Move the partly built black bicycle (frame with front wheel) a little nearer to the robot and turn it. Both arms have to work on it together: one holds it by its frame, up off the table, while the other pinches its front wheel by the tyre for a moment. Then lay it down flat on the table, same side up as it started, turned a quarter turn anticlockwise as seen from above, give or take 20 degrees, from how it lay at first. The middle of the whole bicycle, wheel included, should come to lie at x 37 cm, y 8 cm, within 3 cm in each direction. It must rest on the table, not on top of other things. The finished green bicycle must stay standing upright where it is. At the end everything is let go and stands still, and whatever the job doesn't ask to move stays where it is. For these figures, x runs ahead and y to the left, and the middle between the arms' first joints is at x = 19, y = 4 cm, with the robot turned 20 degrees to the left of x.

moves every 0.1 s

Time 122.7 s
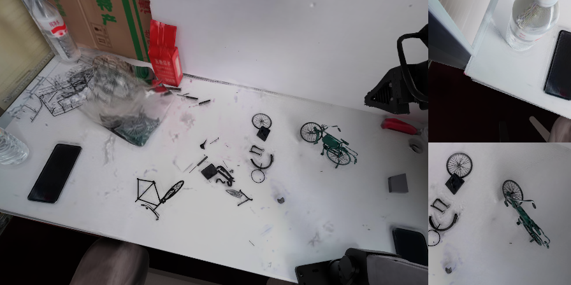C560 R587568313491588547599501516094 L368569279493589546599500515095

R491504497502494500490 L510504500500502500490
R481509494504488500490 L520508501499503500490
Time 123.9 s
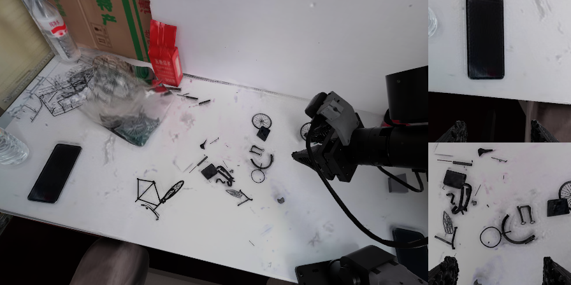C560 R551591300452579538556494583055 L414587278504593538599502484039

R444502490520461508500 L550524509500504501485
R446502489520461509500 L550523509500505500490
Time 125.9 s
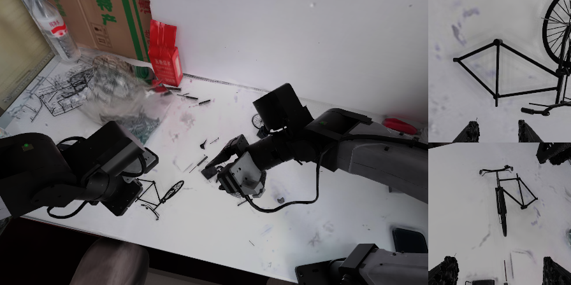C560 R509609290426565483442451565055 L465624284514597521579502439027

R496491490495495503500 L507498502
R496493491496496502500 L506499501
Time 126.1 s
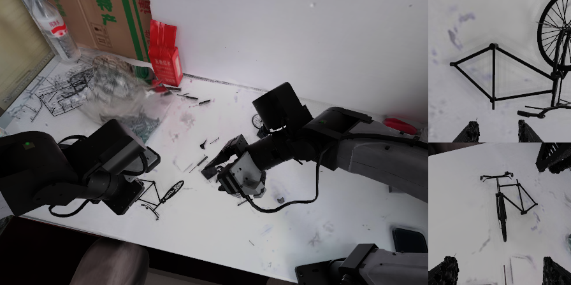C560 R508608289425564481441451564055 L467624284515597521578501437027

R498495493497497501500 L504500500
R499499495
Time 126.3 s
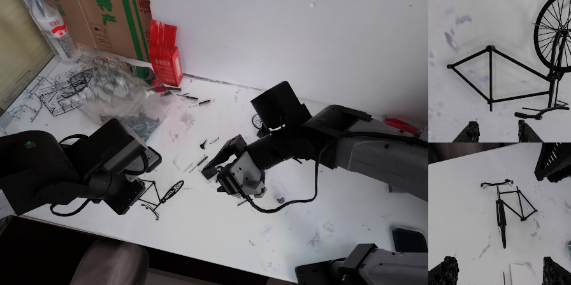C560 R508607288425563479441451564055 L467624284516597520578500437027

R500500498
hold
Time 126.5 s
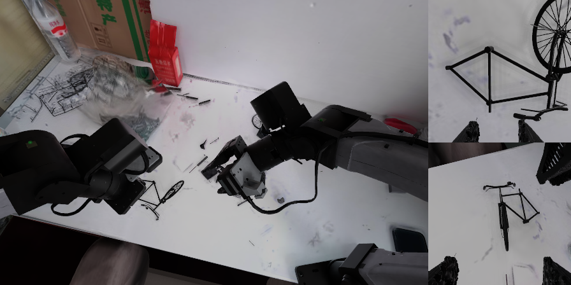C560 R508607287425563478440452564055 L467624284516597520577500437027

hold
hold
L506507510504499497491
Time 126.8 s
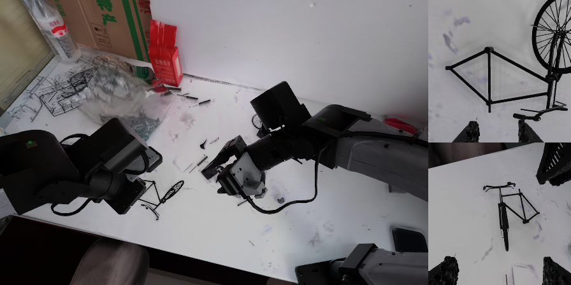C560 R508607287425563478440452564055 L468624284516597520577500437025

L511513519506499495491
L511514519506499495495
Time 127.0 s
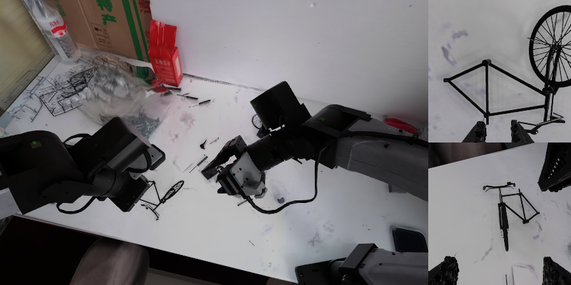C560 R508607287425563478440452564055 L470625287519595523577499437019

L505521516505499497500
L500524513503499499500
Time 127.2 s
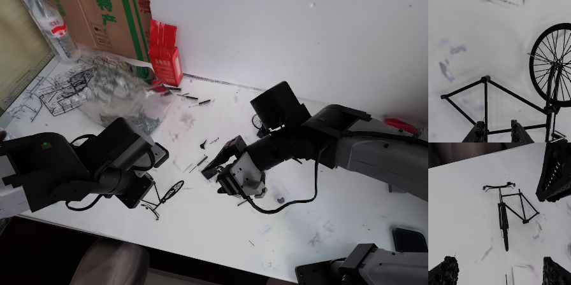C560 R508607287425563478440452564055 L472627289521595525577499437019

L498526512
L497521509
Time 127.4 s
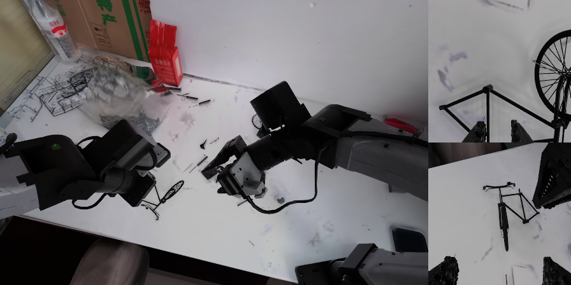C560 R508607287425563478440452564055 L472630290521594525577499437019

L495519505
L495517502500499501500
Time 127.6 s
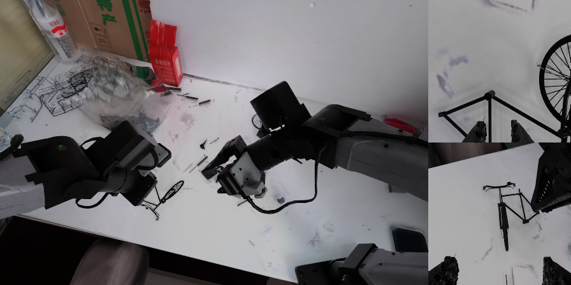C560 R508607287425563478440452564055 L472632291522594525577499437019

L494517501
L494518500499498502500
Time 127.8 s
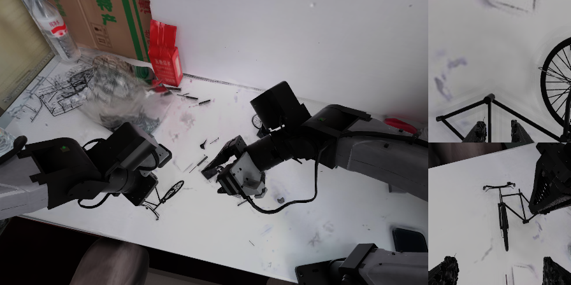C560 R508607287425563478440452564055 L472633291522594525577499437019

L493517499499498503500
L492517499498499503500
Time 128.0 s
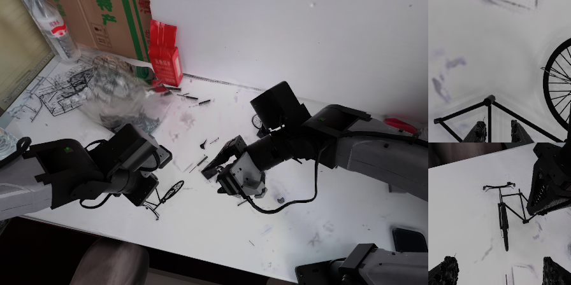C560 R508607287425563478440452564055 L472634291521595525578499437019

L491517498498499503500
L491515498498499503500
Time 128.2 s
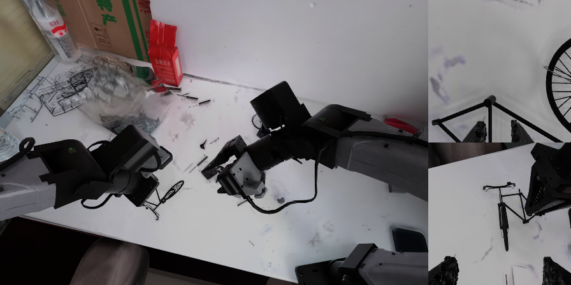C560 R508607287425563478440452564055 L472636291520595524578499437019

L492513498499499502500
L492511498
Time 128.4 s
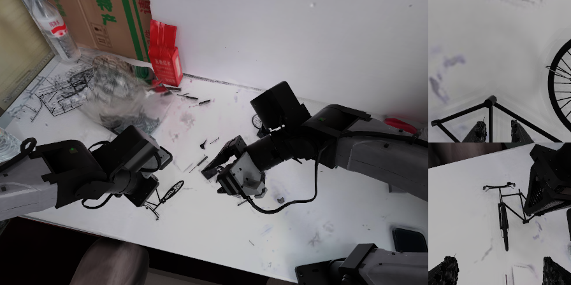C560 R508607287425563478440452564055 L472636291520595524578499437019

L493510498
L493509498
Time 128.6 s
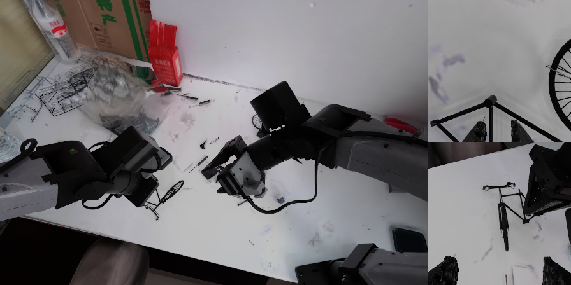C560 R508607287425563478440452564055 L472637291520595524578499437019

L493508498
L494507499
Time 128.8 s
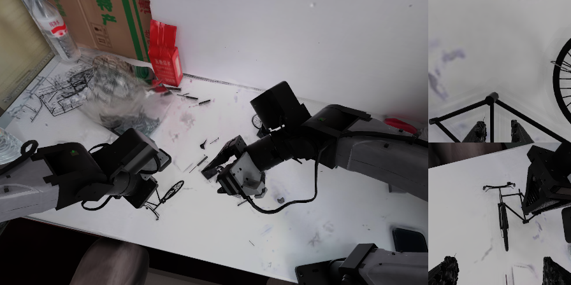C560 R508607287425563478440452564055 L471638291519595523578500437019

L496503500
L498501501
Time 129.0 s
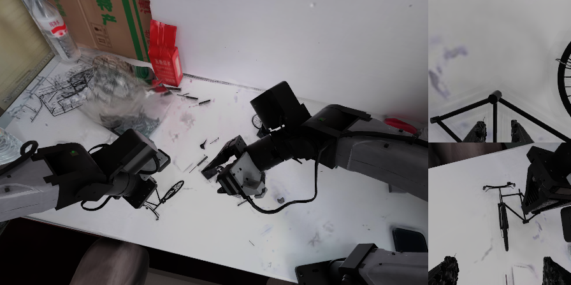C560 R508607287425563478440452564055 L470638291519595523578500437019

hold
hold
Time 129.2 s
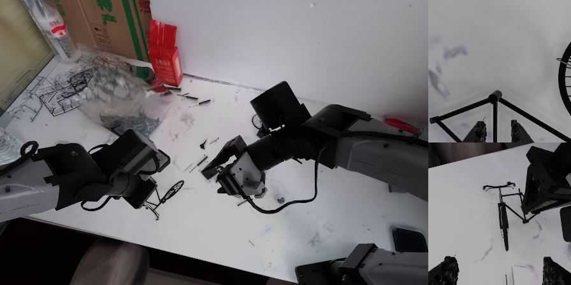C560 R508607287426563478440452564055 L470639291519595523578500437019

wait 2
L499502501500499501500
L498505501499499501500
L498506501
L498508500499499502500
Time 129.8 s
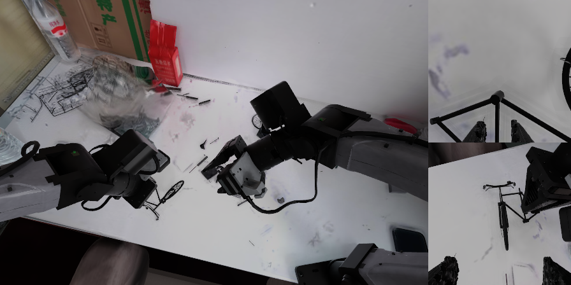C560 R508607287426563478440452564055 L470639291518596523578500438019

L498509500498500502500
L499508499
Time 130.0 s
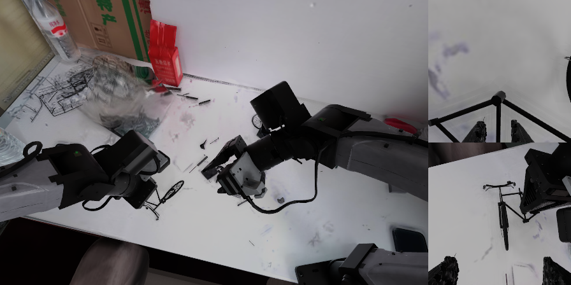C560 R508607287426563478440452564055 L470641291518596522578500438019

L499508499
L499507499499500502500
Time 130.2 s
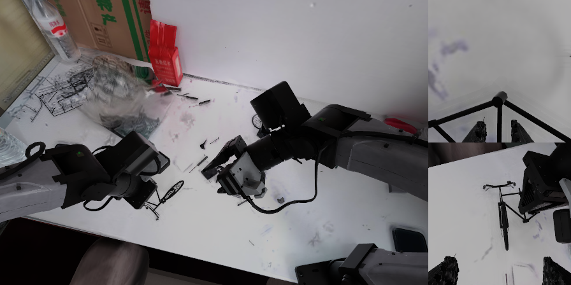C560 R508607287426563478440452564055 L469642291517596521578500438019

L499507499
L499509498498500502500
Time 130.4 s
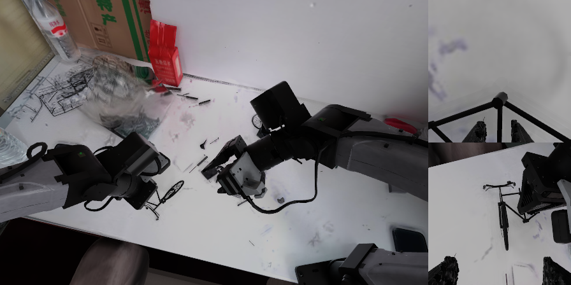C560 R508607287426563478440452564055 L469643290517596521578500438019

L499508498
L499508499
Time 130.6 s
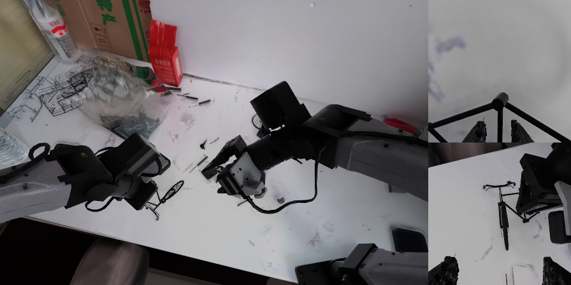C560 R508607287426563478440452564055 L469644290516597520578500438019

L499507499499500502500
L500500500500500500500
hold
L500499500
hold
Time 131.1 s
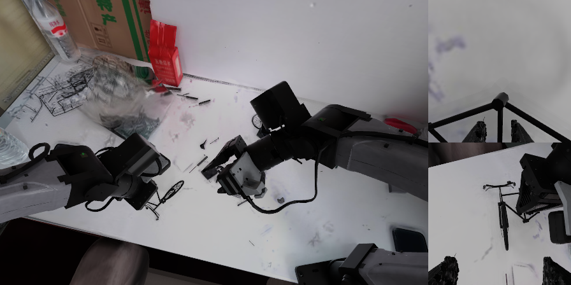C560 R508607287426563478440452564055 L469644290516597520578500438019

L500499500500500500482
L500499500500500500482
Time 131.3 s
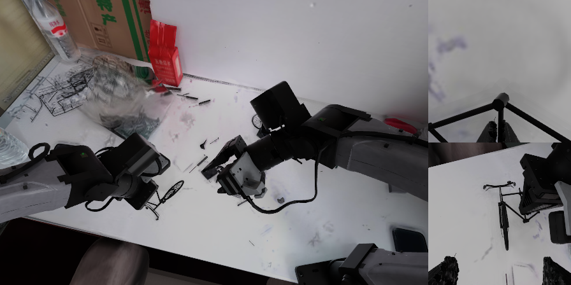C560 R508607287426563478440452564055 L469643290516597521578500438004

L500499499500500500495
hold
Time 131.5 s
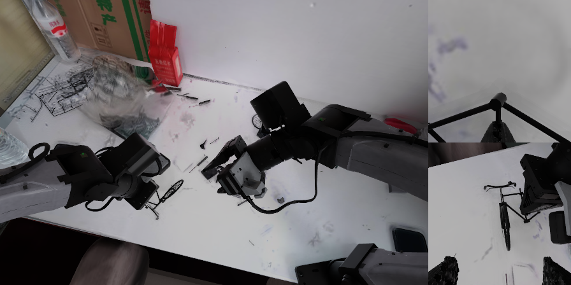C560 R508607287426563478440452564055 L469643290516597521578501438002

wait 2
L500495499
L500489499
L503479498500503500499
L505468496499507500499
L511459492500510499499
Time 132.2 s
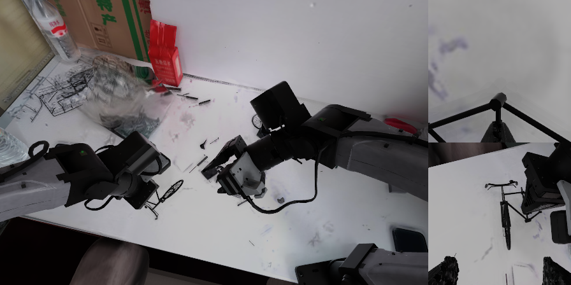C560 R508607287426563478440452564055 L469642291515597520577501436002

L515453488500511498499
L515457482500510498499
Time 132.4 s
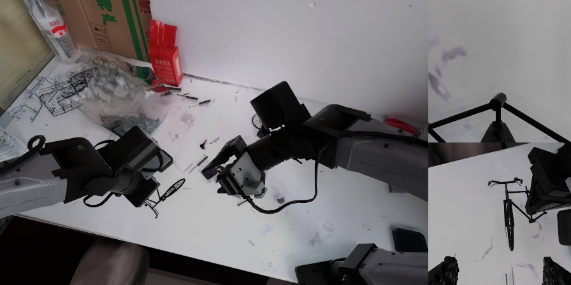C560 R508607287426563478440452564055 L471638290516597520574501433002

L516459479499509498499
L514465481499507498499
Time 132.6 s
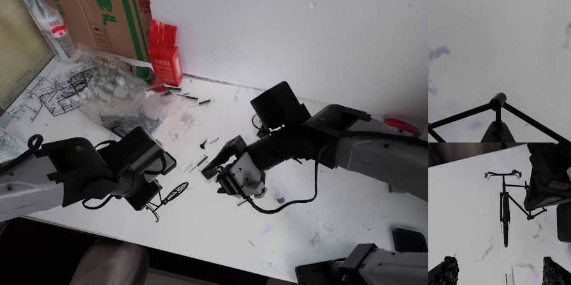C560 R508607287426563478440452564055 L473635288516597519572501430002

L511470486499506498499
L506474490500504498499
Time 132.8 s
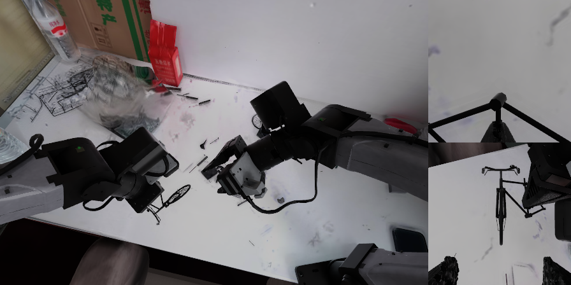C560 R508607287426563478440452564055 L474634287516597518570501429002

L505476493500503497499
L505477494501502497499
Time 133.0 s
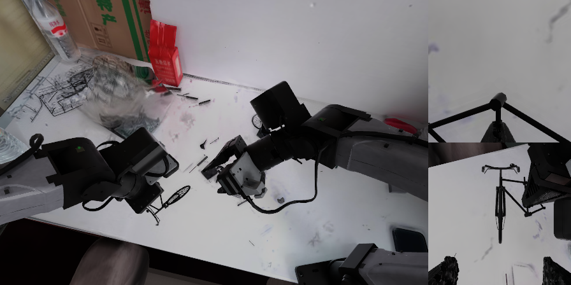C560 R508607287426563478440452564055 L473634286516597518570501429002

L505477494501502497499
L505477494501502497499
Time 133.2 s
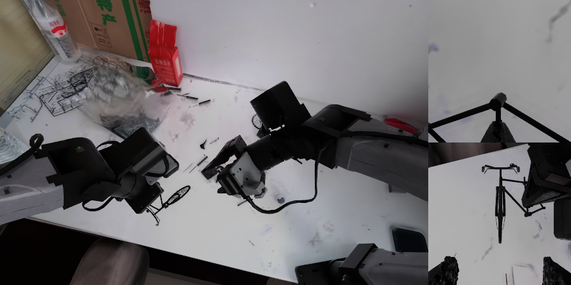C560 R508607287426563478440452564055 L473634286516597517570501429002

L505477495501502497499
L506479496501502496499
